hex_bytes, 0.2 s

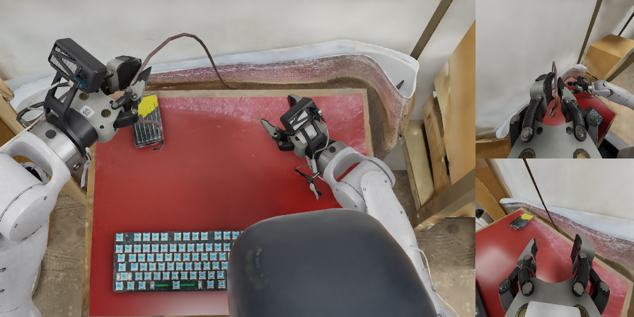R 80 1129 482, -65 22 72, 74 0 67, 69. L -135 748 380, 61 17 77, 78 0 -62, 4. Camera 1284, 0 95 32, 100 0 0

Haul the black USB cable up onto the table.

8238048477FD83A7ED6AD800800800800800800FFF
